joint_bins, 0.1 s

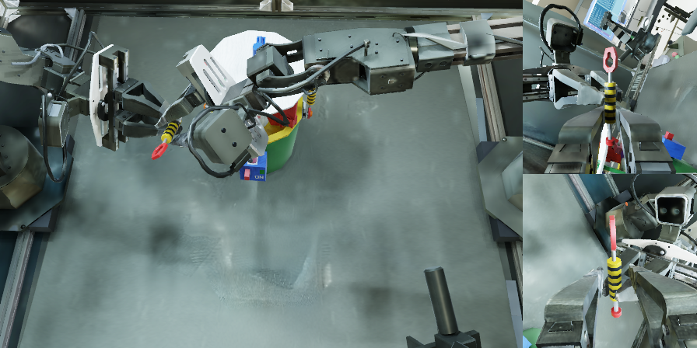R joints 2 13 -6 8 26 -70, -38 136 273, -12 82 -56, 43 55 72, 25. L joints 28 -25 66 64 -64 22, -20 136 262, -43 -90 0, -39 18 -90, 11. Camera -374 3 836, 44 2 -90, 3 -100 -1

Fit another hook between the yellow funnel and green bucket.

129 128 129 127 128 130 101 128 128 128 128 128 128 0
